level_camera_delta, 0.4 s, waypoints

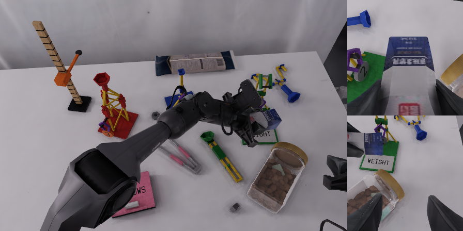R 321 507 239, -8 63 77, 99 0 10, 46. L 193 606 398, 75 62 22, 27 0 -96, 45. Camera 707, -3 82 58, 100 4 0

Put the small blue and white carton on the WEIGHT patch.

R501495503503501499499 L526529522505510482496
